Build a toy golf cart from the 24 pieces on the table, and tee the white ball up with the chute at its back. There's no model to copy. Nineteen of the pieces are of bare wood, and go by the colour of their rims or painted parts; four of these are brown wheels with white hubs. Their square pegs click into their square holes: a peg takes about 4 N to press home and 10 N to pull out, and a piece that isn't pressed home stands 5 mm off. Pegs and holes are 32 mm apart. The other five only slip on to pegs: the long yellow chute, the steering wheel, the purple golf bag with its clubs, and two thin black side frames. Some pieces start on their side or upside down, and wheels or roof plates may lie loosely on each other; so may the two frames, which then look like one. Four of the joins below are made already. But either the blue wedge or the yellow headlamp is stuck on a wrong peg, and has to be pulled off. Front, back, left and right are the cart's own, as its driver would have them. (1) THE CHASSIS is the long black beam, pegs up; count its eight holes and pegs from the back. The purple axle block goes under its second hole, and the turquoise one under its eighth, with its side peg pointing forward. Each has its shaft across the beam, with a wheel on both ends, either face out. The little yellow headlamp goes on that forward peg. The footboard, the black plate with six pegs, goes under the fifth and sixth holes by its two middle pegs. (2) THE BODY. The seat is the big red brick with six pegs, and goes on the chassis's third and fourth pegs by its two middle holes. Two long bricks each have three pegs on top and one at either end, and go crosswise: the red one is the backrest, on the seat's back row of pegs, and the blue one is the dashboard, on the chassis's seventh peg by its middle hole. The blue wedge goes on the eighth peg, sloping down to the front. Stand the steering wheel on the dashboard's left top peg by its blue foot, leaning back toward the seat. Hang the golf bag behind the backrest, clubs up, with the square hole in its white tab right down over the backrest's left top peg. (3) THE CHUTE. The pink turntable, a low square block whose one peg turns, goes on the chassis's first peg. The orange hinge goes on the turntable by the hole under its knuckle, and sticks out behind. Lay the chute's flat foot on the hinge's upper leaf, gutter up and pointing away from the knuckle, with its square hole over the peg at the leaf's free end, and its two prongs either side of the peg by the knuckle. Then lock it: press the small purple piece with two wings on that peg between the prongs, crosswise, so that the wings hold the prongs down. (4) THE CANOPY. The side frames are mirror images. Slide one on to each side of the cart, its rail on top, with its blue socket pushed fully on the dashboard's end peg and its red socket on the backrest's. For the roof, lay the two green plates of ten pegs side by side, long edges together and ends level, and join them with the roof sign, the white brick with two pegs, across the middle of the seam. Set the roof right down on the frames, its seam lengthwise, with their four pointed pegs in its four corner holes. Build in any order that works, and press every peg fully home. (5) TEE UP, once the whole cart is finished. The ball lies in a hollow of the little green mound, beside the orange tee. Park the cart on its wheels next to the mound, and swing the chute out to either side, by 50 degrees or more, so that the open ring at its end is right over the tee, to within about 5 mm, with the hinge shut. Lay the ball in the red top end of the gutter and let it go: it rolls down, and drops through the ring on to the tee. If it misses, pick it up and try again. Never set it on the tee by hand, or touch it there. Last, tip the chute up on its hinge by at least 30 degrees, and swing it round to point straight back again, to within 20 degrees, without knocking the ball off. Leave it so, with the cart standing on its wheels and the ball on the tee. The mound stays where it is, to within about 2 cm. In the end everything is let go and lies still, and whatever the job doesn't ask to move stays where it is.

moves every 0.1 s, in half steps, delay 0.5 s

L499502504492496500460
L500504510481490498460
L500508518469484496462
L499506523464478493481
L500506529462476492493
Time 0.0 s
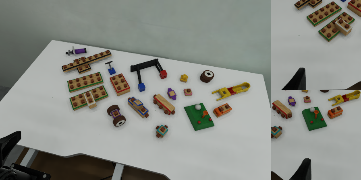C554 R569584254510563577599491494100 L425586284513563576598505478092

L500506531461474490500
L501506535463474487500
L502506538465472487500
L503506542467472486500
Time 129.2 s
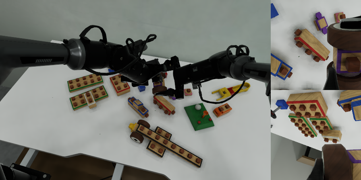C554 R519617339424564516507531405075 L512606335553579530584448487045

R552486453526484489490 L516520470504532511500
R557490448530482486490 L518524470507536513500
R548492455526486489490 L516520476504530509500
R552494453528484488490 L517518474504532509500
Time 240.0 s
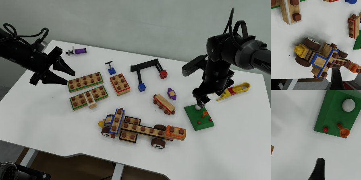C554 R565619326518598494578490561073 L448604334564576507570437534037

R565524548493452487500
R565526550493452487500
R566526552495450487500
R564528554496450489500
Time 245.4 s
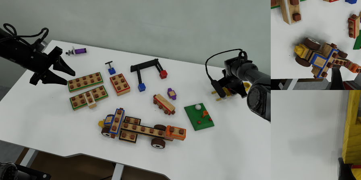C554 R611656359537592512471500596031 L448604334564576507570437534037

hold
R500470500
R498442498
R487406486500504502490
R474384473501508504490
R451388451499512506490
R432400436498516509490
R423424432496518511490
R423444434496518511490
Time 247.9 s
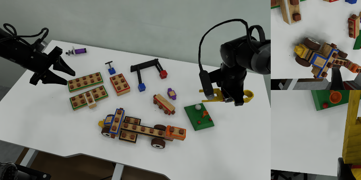C554 R573616322527596503501497600032 L448604334564576507570437534037

R433518430498518509490
R434528436500518508490
R439532441500518508490
R454524456500514508490
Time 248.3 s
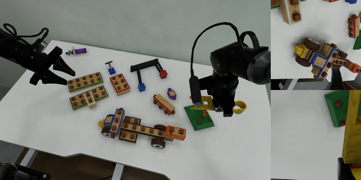C554 R564615313523597500508498600032 L448604334564576507570437534037

R470530472499510506490
R480534482499506504490
R485538485
R487538484
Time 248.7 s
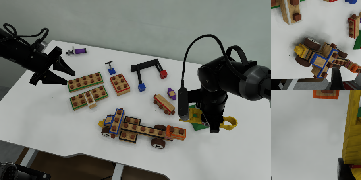C554 R554619302520598498517499598032 L448604334564576507570437534037

R489534484
R491528484
R491526486496504503490
R491526486
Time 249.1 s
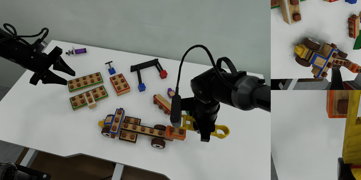C554 R551624301518598498520498598032 L448604334564576507570437534037

R491526486
R493524485
R493516485
R493510485
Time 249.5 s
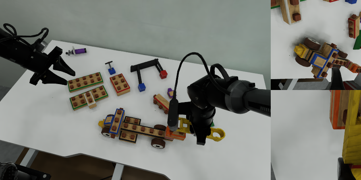C554 R550627300518598498520498598032 L448604334564576507570437534037

R493508487
R495508487
R495508487
R496506489
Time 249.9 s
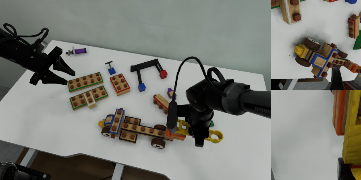C554 R550630300517599498520498598032 L448604334564576507570437534037

R496504493
R497502496
hold
hold
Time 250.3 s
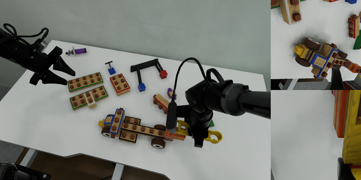C554 R550630299517598498520499598032 L448604334564576507570437534037

hold
R500502500
R500504498
R500506498
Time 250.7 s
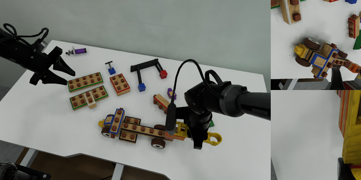C554 R549631298517598497521500598032 L448604334564576507570437534037

R500508500
R500506500
hold
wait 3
R500502500
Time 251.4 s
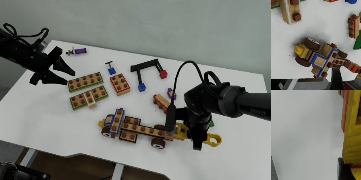C554 R549632298517599496521500598032 L448604334564576507570437534037

R500506500
R500510500
R500512502
R500508502
R502506500
hold
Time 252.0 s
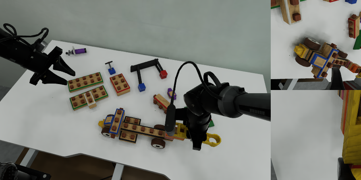C554 R549632298517599496522500598032 L448604334564576507570437534037

hold
hold
R502506500502502498490
R502512498500504498490
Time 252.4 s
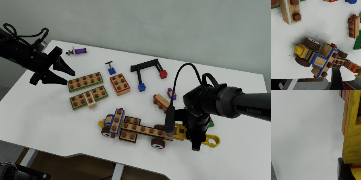C554 R549634298516599496522500598032 L448604334564576507570437534037

R502510498
R500506500
R500502500
hold
hold
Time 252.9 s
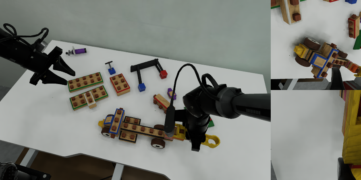C554 R549635297517598496524500597032 L448604334564576507570437534037

R500500500
R500500502502500500490
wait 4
R500500500500500500514
R500500500500500500510
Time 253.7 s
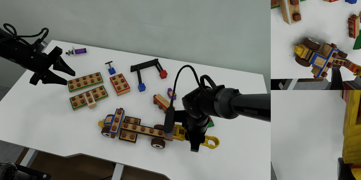C554 R549635297517598496524500597032 L448604334564576507570437534037

R500500500500500500508
hold
hold
hold
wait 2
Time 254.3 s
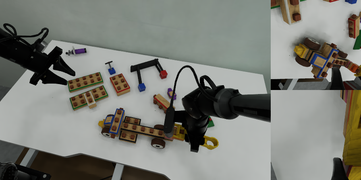C554 R549635297517598496524499597041 L448604334564576507570437534037

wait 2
R496468501 L519504504505508503540
R490438502 L537508509511516506540
R491442504 L533508510511514504527
R493434506502510508500 L542512516518518507508
R498426502499520515500 L557514521522522508500
R498432502499520515500 L553510520520520506500
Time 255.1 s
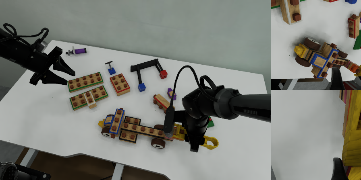C554 R549633297518598496524500597041 L449605334564576507571437532061

R507444505499528516500 L560510522524524505500
R511454506498534521500 L568514525526528507500
R509466504500528518500 L555510521522522506500
R507470507500530520500 L560512522522522506500
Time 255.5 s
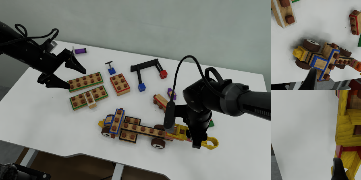C554 R548625298516599496526500596041 L455607335562578505576438521078

R509470506499534523500 L568514525526526505500
R507474507500528518500 L553510522521520504500
R507474507500530520500 L558510523524522505500
R508474509500534522500 L568512525526526507500
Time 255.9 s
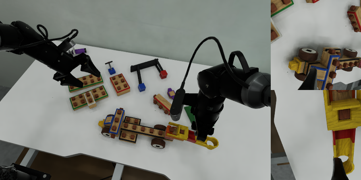C554 R550617298507600493541504591041 L466610337560580504580440502078

R506476509502528518500 L555510521522520506500
R506476511502530520500 L557514521522524506500
R508476511500534522500 L564518524526528507500
R508478509502528518500 L551514522522522508500
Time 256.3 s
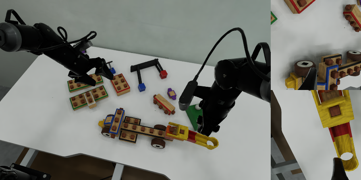C554 R552615299495599491556510582041 L476613339558581505580443483078

R508478511502530520500 L557516521524524507500
R508476511500534522500 L564518524526528509500
R508480509500528520500 L553514520522522508500
R508480509500530520500 L557516519524524507500
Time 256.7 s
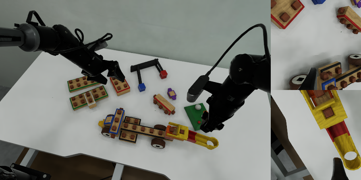C554 R554613299486599491567516573041 L485615341557582505579447469078

R510480510500534522500 L564518524526528507500
R507482507502528518500 L553514522524524505500
R507482507500530520500 L557518521524526507500
R509484504499534523500 L564520524526528509500
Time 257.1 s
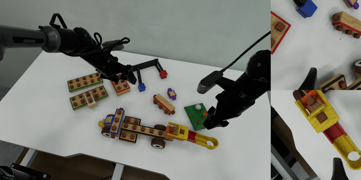C554 R556611300475597494576524561041 L495619343555583506575454452078

R507486503500530518500 L555516521524522507500
R507484503500532520500 L559518521526524507500
R509484506499536523500 L566522523526528507500
R507486507500530518500 L555516521524524505500
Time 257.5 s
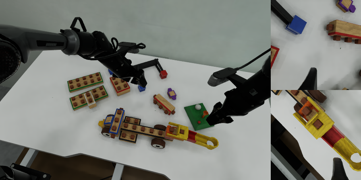C554 R558609302466594498582531549041 L504623345553584506569461439078

R507486507500532518500 L559520521524524505500
R509486504498534521500 L566524523526526505500
R509486506500530518500 L557520521524522505500
R509484506500530520500 L557526519524524505500
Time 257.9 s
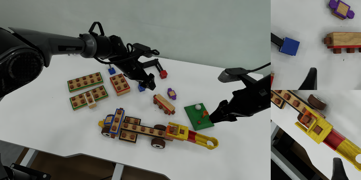C554 R560608303457590504585539534041 L514627348551586508560472425078

R507484507500532520500 L559530521526524505500
R507486507500530520500 L557530521525524503500
R507486505499526516500 L548530517521520504500
R505488505501522514500 L536528515517514503500
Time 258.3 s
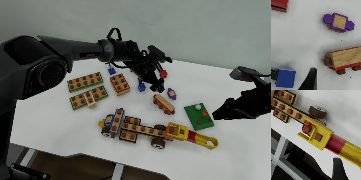C554 R562607304450586511586548517041 L524633350549587510548483414078

R505488503500518512500 L528522515515510501500
R503488504502516510500 L523518514512508500500
R503488504502514510500 L521512514510508500500
R503490504502512508500 L519506512510506498500
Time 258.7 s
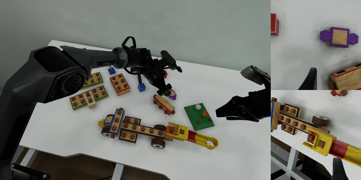C554 R563606304445582517583555506041 L531640351548587512538491408078

R503490505502512508500 L518504511510506498500
R503490504502510508500 L518504509510506498500
R501490504502510508500 L518504511510504498500
R501492504501510506500 L516502509508504498500
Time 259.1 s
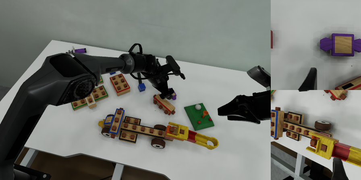C554 R564606304443579521581558499041 L534645352547587512534495406078

R500492502501508506500 L514496509508504498500
R500492502501506504500 L510492508508502498500
R500492502503506504500 L510490508506502499500
R500492502 L508490509506502499500
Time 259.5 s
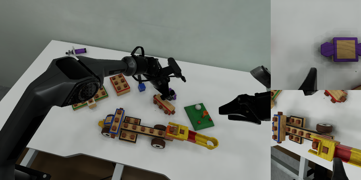C554 R565606305442578523580560496041 L536648353547587513531497405078

R500494502 L507490507506500499500
L507490505
L507492505
L505492505
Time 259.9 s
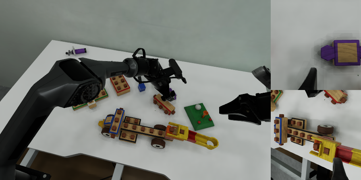C554 R565605305441577525579562494041 L536649353547587513531498405078

L503494505
L503494504
L500496502
hold
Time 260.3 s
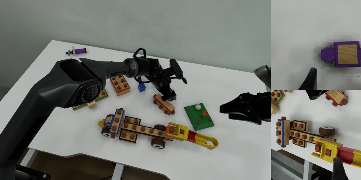C554 R565605305441577526578562494041 L537649353547587514530500404078

hold
hold
hold
L508512500
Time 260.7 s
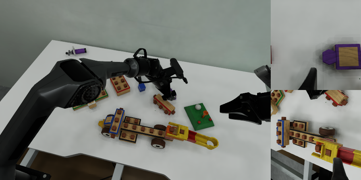C554 R565605305441577526578562494041 L537648354547587515530500405078

L513522503
L517528503
L512534500
L510532498
L508528500
L508526500
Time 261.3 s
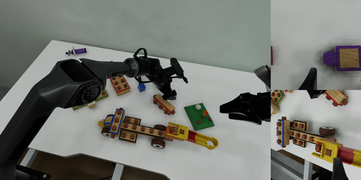C554 R565604305441577526578562494041 L539648355548586516531501405078

L506526499
L505528495
L503524493495502503500
L500518492495502503500
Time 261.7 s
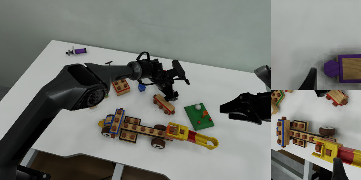C554 R565604305441577526578562494041 L541652355548586517531501405078

L496514493
L496512493
L497512495
L497512495
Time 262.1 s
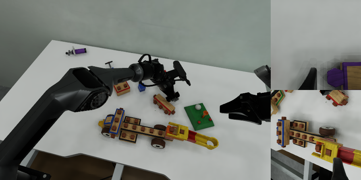C554 R565604305441577526578562494041 L542654356549586517531501405078

L497512495
L497508496
L498504498
hold
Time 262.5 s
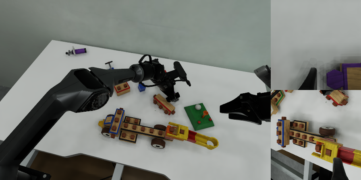C554 R565604305441577526578562494041 L542655356548586516530501405078

hold
L500500500500500500460
L498500500500500500460
L498500500500500500460
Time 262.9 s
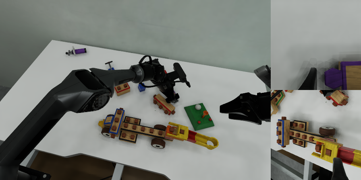C554 R565604305441577526578562494041 L542656355548587515530500405078

L500500500500500500460
L500500500500500500460
L498500500500500500460
hold
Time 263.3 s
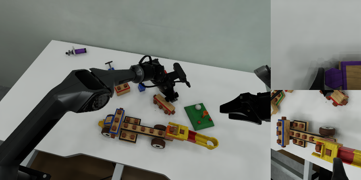C554 R565604305441577526578562494041 L542656355548587515530500405063

hold
hold
hold
L500472500
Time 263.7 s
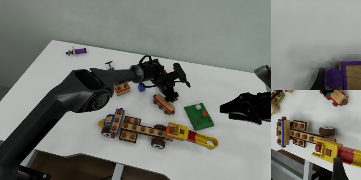C554 R565604305441577526578562494041 L542656355547587515530500405063

L498442498
L498404490500502500490
L499374484502504498490
L494370460502512498490
L491378438502518500490
L486398413500526500490
L485410397500532500490
L487432398500532498490
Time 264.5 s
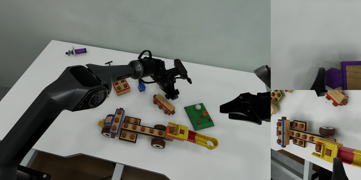C554 R565604305441577526578562494041 L541644354547587514529499404063

L489446404500530498490
L490456412500528498490
L488466413500526498490
L488472411500528498490
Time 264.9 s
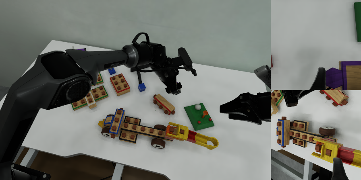C554 R565604305441577526578562494041 L538625341548587508516500401063

L488476411500528498490
L490482410502528498490
L490490412501526496490
L492494420501524496490
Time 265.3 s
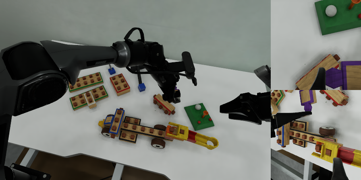C554 R565604305441577526578562494041 L535618326549587500500500400063

L497494444501518496490
L501506465501510496490
L504516481501506496490
L505522487
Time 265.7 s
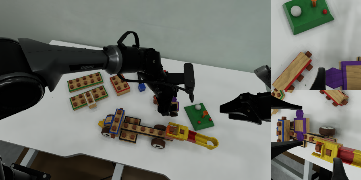C554 R565604305441577526578562494041 L531617312548588492484499401063

L506522489
L506522491500502498490
L506522491
L506522491
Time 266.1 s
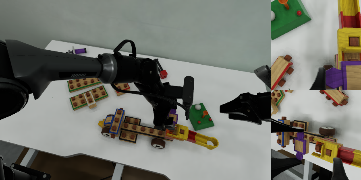C554 R565604305441577526578562494041 L530619306548587488478499403063

L506522491500502498490
L504522491
L504516491
L505510493
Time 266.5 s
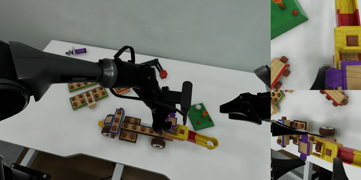C554 R565604305441577526578562494041 L530622304548587488477500403063

L507506494
L505506497
L505506497
L505504497
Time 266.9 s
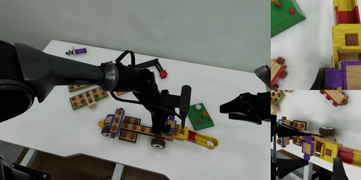C554 R565604305441577526578562494041 L530624303548587488476500403063

L504504497
L504502499
hold
hold
